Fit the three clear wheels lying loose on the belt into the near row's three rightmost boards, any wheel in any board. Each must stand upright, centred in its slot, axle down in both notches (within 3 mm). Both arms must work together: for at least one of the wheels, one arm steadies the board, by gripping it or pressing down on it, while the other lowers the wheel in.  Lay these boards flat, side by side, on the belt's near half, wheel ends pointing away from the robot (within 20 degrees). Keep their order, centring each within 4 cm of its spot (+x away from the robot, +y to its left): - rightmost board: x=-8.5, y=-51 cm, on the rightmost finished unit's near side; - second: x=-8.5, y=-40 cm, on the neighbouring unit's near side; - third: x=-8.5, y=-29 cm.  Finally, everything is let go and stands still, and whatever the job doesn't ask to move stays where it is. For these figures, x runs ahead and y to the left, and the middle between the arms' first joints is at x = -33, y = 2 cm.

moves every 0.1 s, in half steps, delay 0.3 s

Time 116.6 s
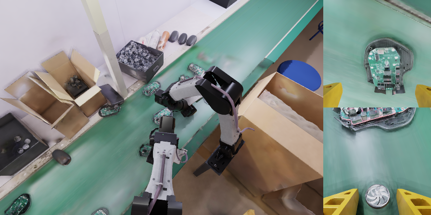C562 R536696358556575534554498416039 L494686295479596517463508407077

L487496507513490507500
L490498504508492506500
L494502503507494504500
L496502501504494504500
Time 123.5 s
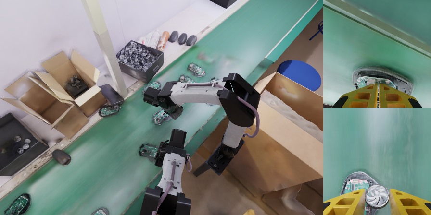C562 R511683345520593531571508430024 L493696294468591526468515407000

R424480440471476525500 L503518494
R432482446475478523500 L503516494
R435488437473476520500 L503516494
R436492429468474516500 L503516494
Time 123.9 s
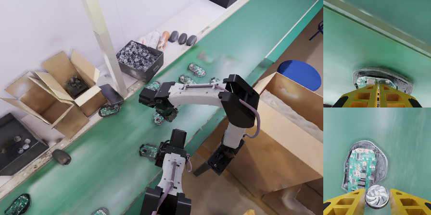C562 R501681339507597523577510437024 L493696294467591526467515407000

R441492435471476516500 L503516494
R443490428468476516500 L503516494
R446490419467476515500 L503516494
R446488422468476513500 L503516494
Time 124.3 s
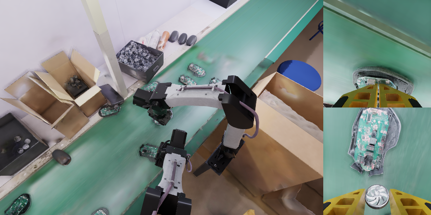C562 R492680331497599513583509446024 L493696294467590527467515407000

R453490412468476513500 L503516494
R460488405467476512500 L503516494
R462486401467476512500 L503516494
R465484396469478510500 L503516494
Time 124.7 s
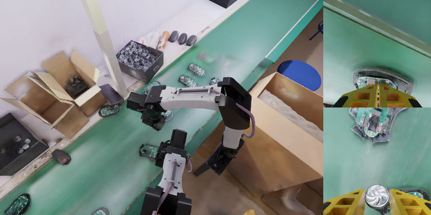C562 R485679322491600500588508454024 L493696294466590527467515407000

R472486394467480509500 L503516494
R478486397469480508500 L503516494
R483486420473486506500 L503516494
R479502440477490505500 L503516494
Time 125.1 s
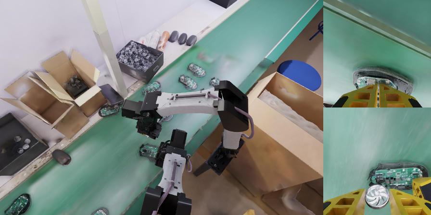C562 R480678308489599488593506464024 L493696294466590527467515407000

R479514454480490505500 L503516494
R480520461481492504500 L503516494
R482518473484492504500 L503516494
R489514483487494504500 L503516494
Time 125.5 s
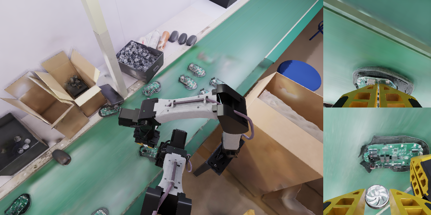C562 R478680300489597479595504469024 L493696294466590527467515407000

R492514488490496504500 L503516494
R495512491490498504500 L502516496
R499516493490498501500 L502516496
R503514489490498498500 L503516494
